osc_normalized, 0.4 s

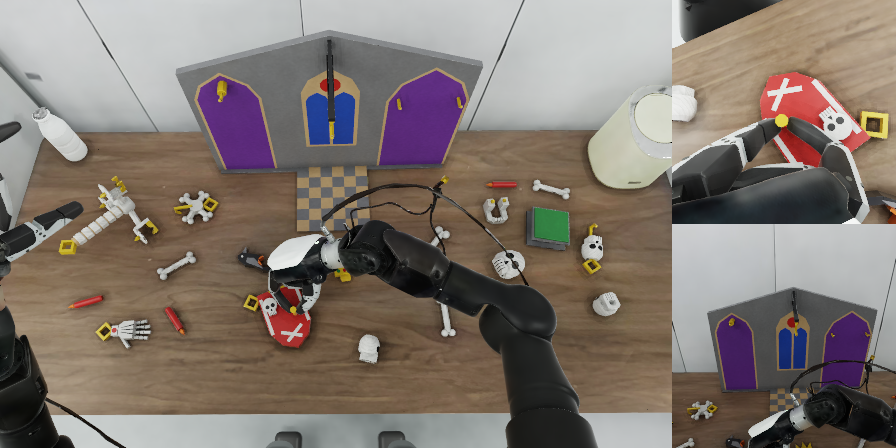R 343 74 34, -54 -6 -84, 24 94 -23, 6, tips -6 143 174, -4 168 169, -12 129 110, -34 125 105, -51 127 109. L 409 324 407, 53 -84 -10, 31 9 95, 101, tips 60 89 168, 57 218 158, 41 131 105, 62 128 97, 78 128 96. Camera 149 0 849, 41 0 -91, -1 -100 0

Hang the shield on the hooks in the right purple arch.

[0.010, -0.014, 0.161, -0.006, -0.007, -0.006, 1.00, 0.000, 0.000, 0.000, 0.000, 0.000, 0.000, 0.000, 0.000, 0.000, 0.000, 0.000, 0.000, 0.000, 0.000, 0.000, 0.000, 0.000, 0.000, 0.000, 0.000, 0.000, -1.00, 0.000, 0.000, 0.000, 0.000, 0.000, 0.000, 0.000, 0.000, 0.000, 0.000, 0.000, 0.000, 0.000, 0.000, 0.000]
